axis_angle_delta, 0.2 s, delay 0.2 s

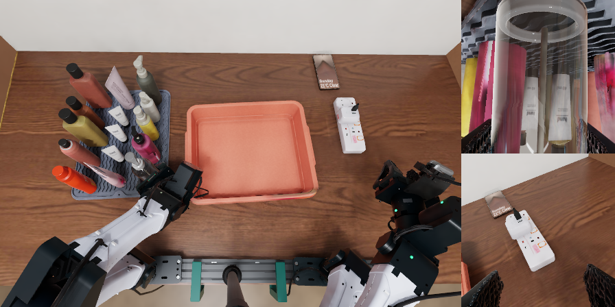R 232 -375 243, 88 -28 -38, -36 -92 -14, 58. L 262 260 86, 58 60 -55, -74 68 -3, 55. Camera 53 30 802, 36 -1 -93, 1 -100 2

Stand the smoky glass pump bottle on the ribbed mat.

right rotation: 0.26 0.67 0.70 0.1; gripper: 5.8
left position: -0.6 1.2 -0.3; rotation: 0.90 -0.22 0.37 4.1; gripper: 1.3
